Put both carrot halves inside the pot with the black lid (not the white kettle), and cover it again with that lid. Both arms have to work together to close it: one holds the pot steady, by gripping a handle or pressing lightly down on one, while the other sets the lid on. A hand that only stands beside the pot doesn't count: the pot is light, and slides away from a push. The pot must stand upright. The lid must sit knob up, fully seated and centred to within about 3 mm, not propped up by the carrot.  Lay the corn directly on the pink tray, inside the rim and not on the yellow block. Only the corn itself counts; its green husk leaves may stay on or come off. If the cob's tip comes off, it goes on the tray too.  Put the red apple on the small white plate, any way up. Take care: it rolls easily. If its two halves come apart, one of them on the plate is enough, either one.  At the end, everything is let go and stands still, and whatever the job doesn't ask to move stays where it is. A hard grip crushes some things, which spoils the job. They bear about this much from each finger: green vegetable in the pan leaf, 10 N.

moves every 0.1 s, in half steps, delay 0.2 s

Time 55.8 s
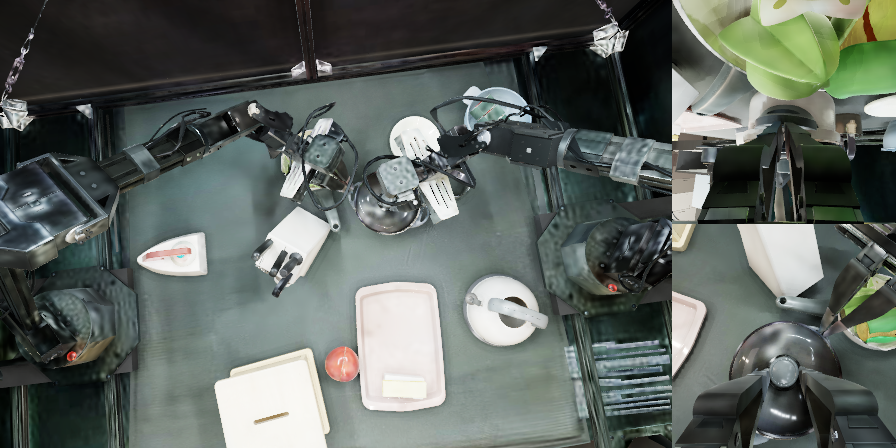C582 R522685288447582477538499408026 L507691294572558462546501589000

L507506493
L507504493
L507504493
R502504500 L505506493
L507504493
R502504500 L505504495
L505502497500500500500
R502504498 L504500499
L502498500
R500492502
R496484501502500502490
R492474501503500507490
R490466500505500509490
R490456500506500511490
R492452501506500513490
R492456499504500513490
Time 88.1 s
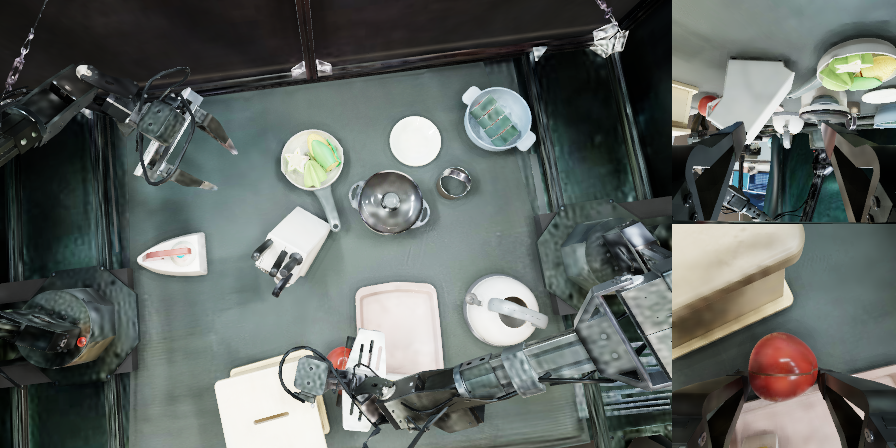C582 R504699217472596507481502402056 L455671297573556461546502589062

R496496499500500500495
R496498499500500500505
R496498499
R494496499
R494496501
R496496499
R496498501
R496498501
R496498499
R496498499
R494496501
R496498501
R496496499
R496498501
R494496501
R496498499
R496498499
R496498499
R494496501
R496498501
R496498499
R500500500
R500500500
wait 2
R502478500
R504456501
R511418508
R514382512
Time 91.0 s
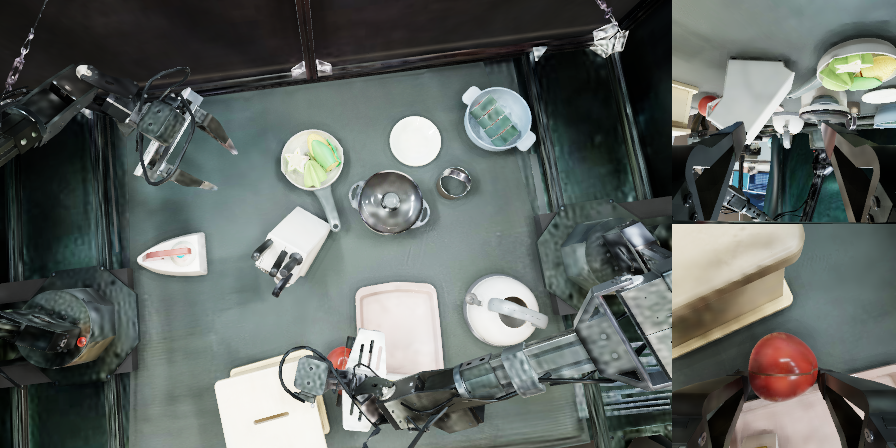C582 R505698217474596508481503402056 L455671297573556461546502589062

R519370533497500506500
R526378554497500506500
R531412588497520504500
R532440610497538504500
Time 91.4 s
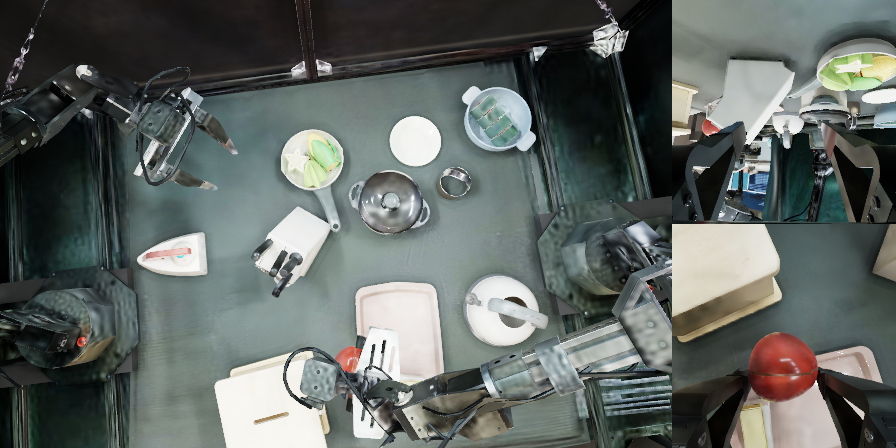C582 R509681221473596507483503402056 L455671297573556461546502589062

R534464624497544504500
R535478629499540504500
R537484631499540504500
R535484629499538504500
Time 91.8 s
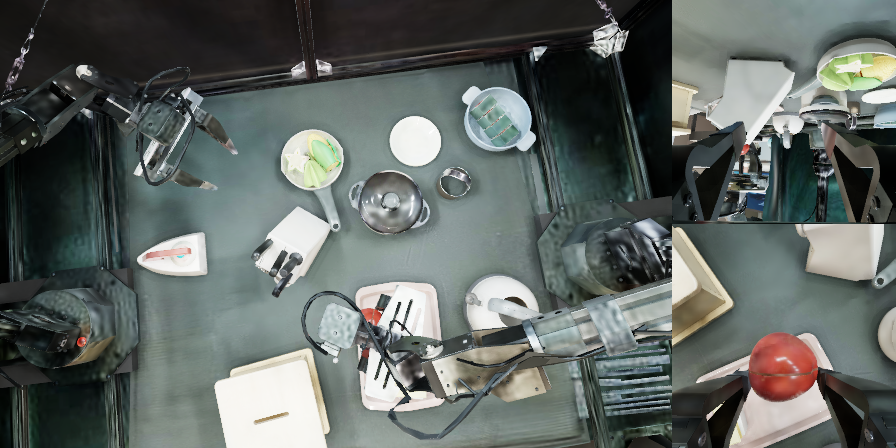C582 R515674241475596513461502408056 L455671297573556461546502589062

R535488629499538504500
R535488629499538504500
R537490629499538504500
R538490627499538504500
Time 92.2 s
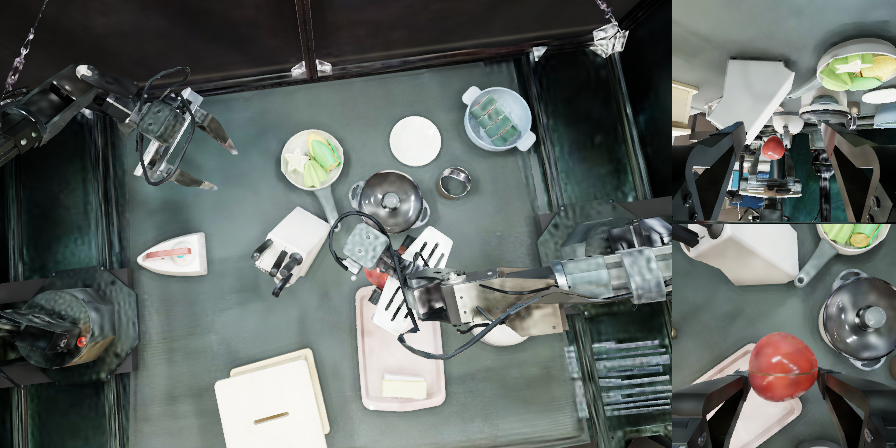C582 R522672262477596518441501419056 L455671297573556461546502589062

R538490627500538502500
R538490627500538502500
R540492625500538502500
R542494626500538502500
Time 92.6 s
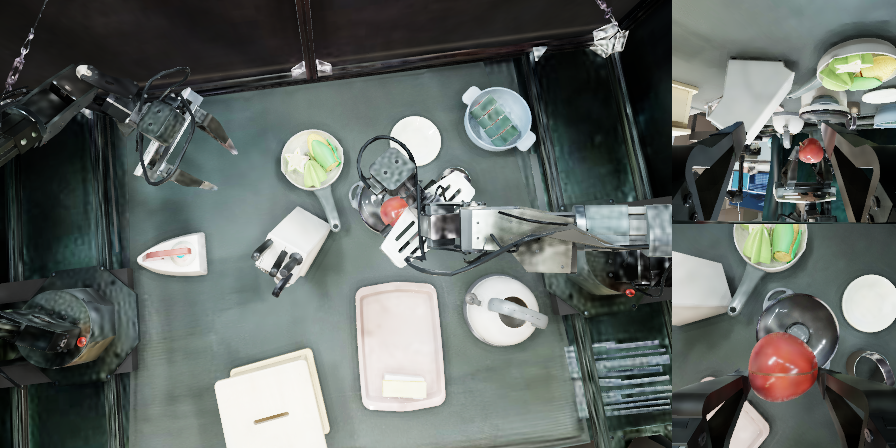C582 R528671284480595523424500435056 L455671297573556461546502589062

R541496621500540502500
R537500617500544502500
R528510597500536502500
R518520580500526502500
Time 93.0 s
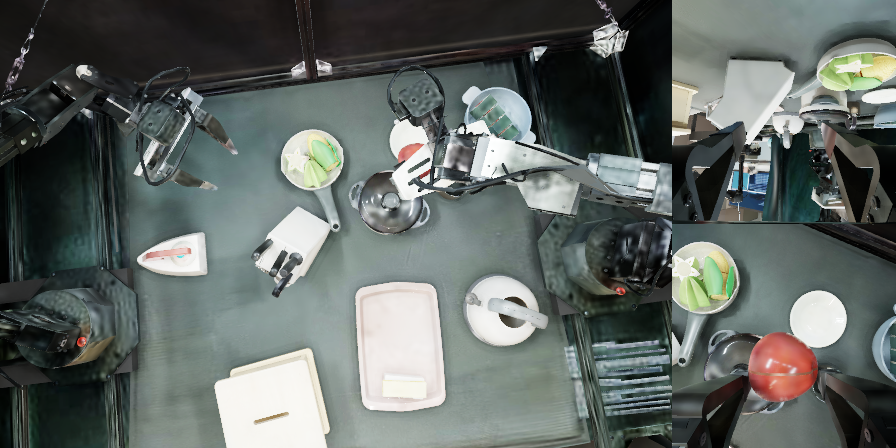C582 R535671305486595527411499455056 L455671297573556461546502589062

R509536562502512502500
R506548553
R509564538
R510574526
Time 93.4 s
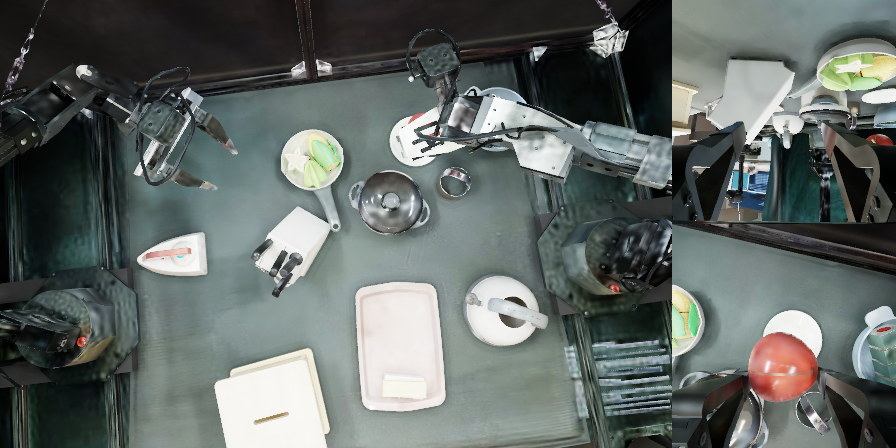C582 R537676316487595528407498465056 L455671297573556461546502589062

R508576517
R508572511
R508546511
R509526507
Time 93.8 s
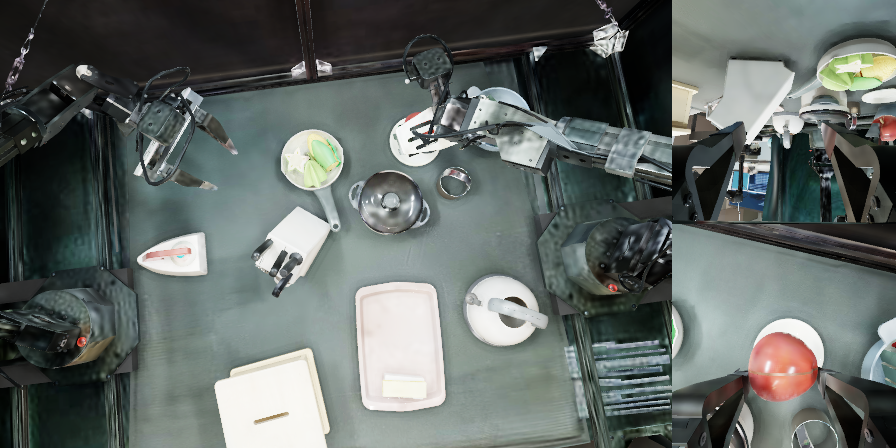C582 R538688319487595529407498464056 L455671297573556461546502589062

R507512505
R507506505
R508506503
R508506503
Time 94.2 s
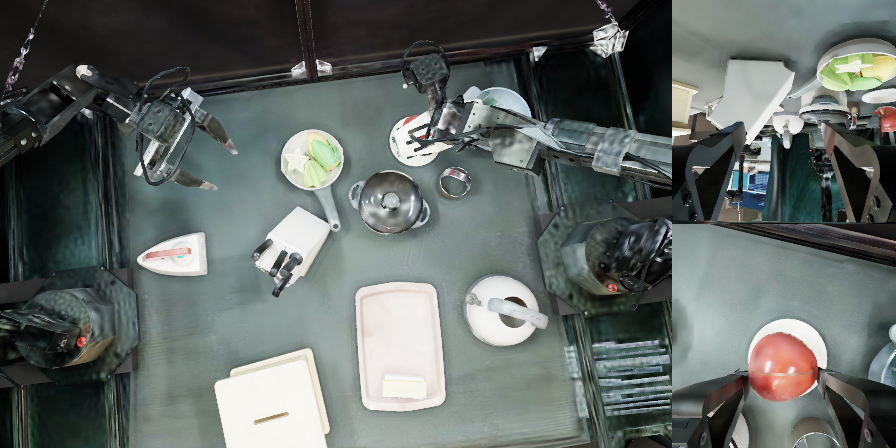C582 R538690320487595529407498464056 L455671297573556461546502589062

R508508503
R507506505
R508506503
R508506503
R508506503
R508506503
R508506503
R508506503
R505504505
R504504503
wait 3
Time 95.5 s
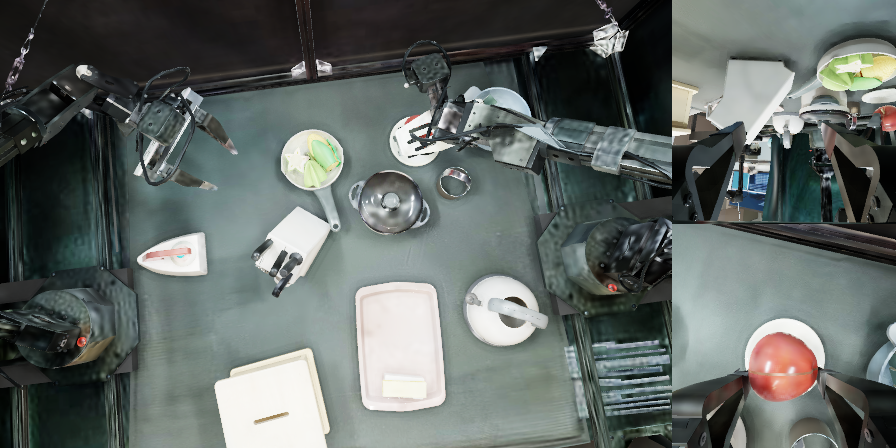C582 R539691320488595528406499465056 L455671297573556461546502589062

R502508502
R502514500498500498500
R500512500
R500514500
R500514502498500498500
R500512500
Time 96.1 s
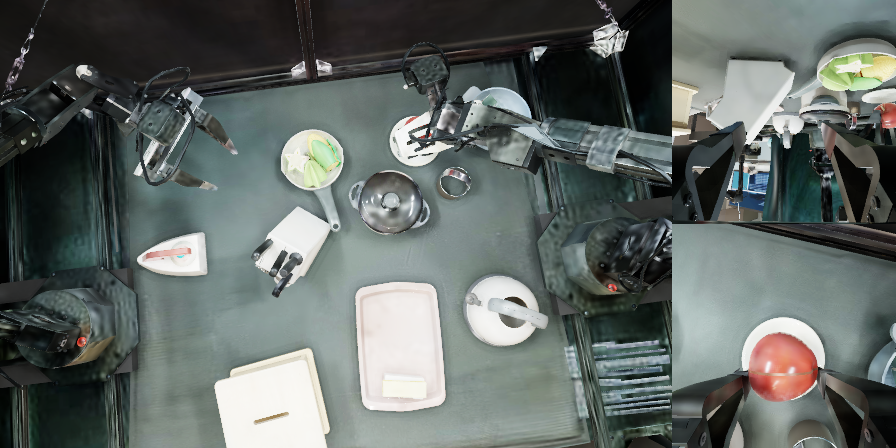C582 R539693320489595528406499465056 L455671297573556461546502589062

R500512502
R498512502
R498512502498500498500
R500510502
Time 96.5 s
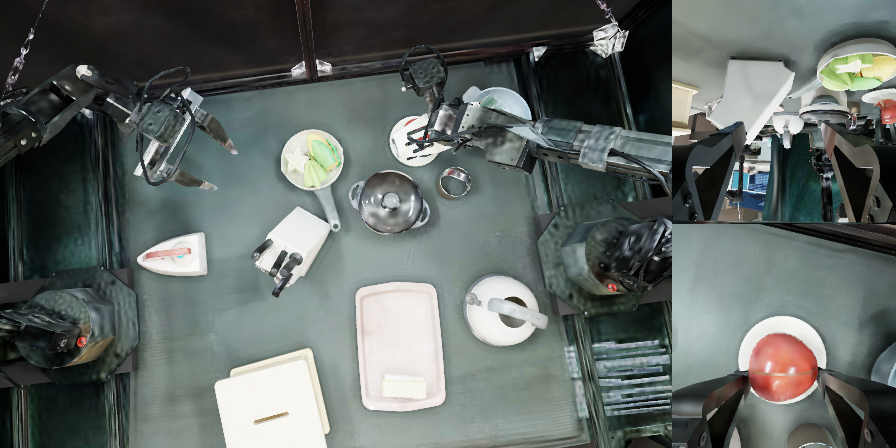C582 R539696320490596527406500465056 L455671297573556461546502589062

R500508502
R496504501
R496504501
R496506501
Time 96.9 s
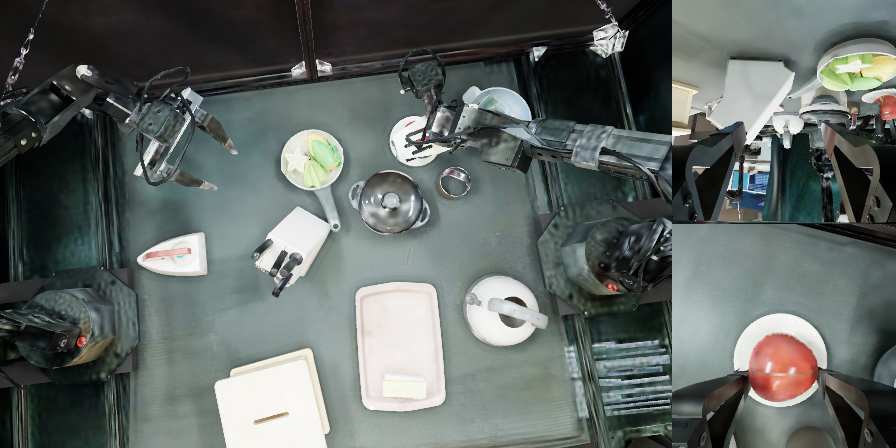C582 R539698320491596526406501465056 L455671297573556461546502589062

R496506501
R498508502
R500500500
R500500500
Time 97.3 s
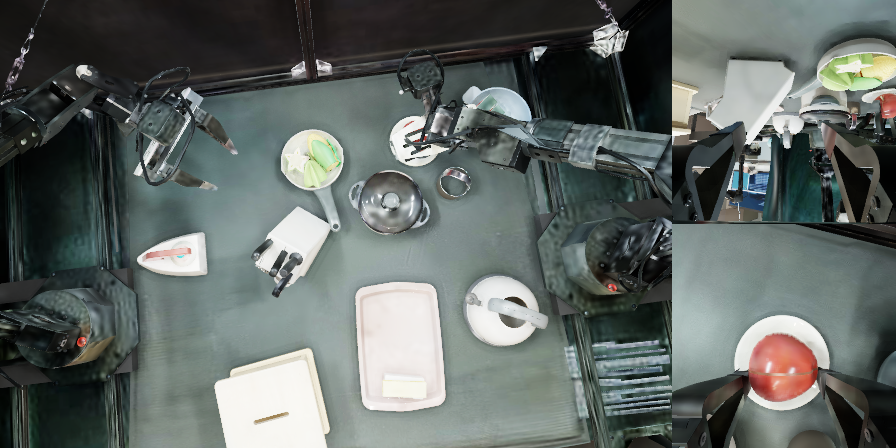C582 R539698320490596527406501465056 L455671297573556461546502589062

hold
hold
R500500500500500500514
R500500500500500500507
R500502500500500500505
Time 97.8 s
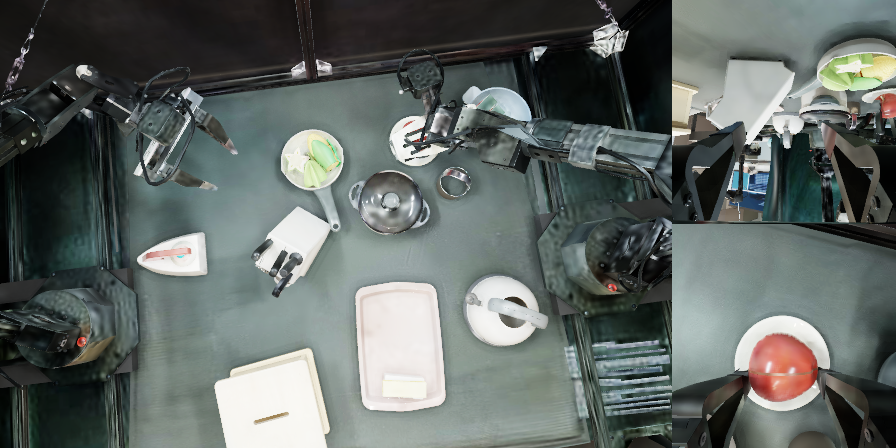C582 R539698320490596527406501465057 L455671297573556461546502589062

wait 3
R500478498502500502500
R500458500503500505500
R498436500505500507500
R496424499505498509500
